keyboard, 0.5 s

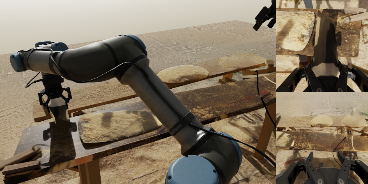R 532 248 1036, -21 89 39, 88 0 47, 88. L -379 615 958, 16 93 -34, -90 -1 -45, 80. Camera 654, 0 47 88, 100 0 0

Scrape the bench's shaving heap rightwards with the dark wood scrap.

L> d28 f22 w10 i4 e1 j1 x40
